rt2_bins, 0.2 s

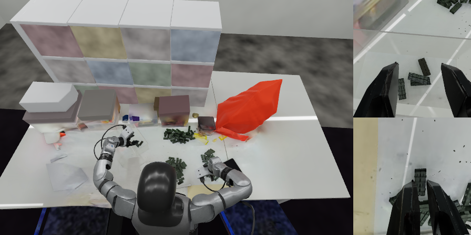R 229 -218 12, -1 0 -100, 94 34 -1, 11. L 388 219 74, 55 -53 -65, -69 -72 0, 46. Camera -110 -48 1073, 55 3 -83, 7 -100 1

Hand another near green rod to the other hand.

0 128 128 128 128 128 128 255 128 127 129 128 128 127 107
